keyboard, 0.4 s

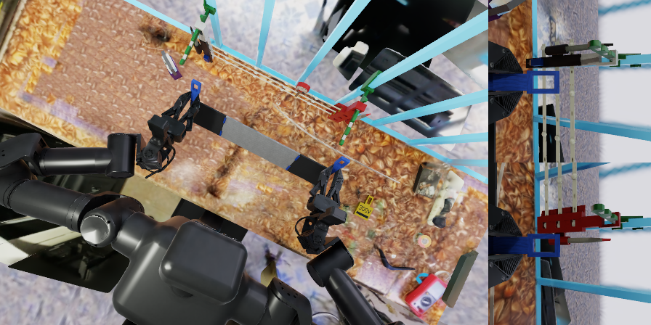R 309 810 -43, 42 39 82, 89 0 -46, 22. L -168 804 203, 42 38 82, 89 1 -46, 22. Camera 996, 0 100 -2, 100 0 0

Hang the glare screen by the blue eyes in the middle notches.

R> a23 r30 w25 i14 l7 x22 L> a24 r30 w24 i15 l7 x22
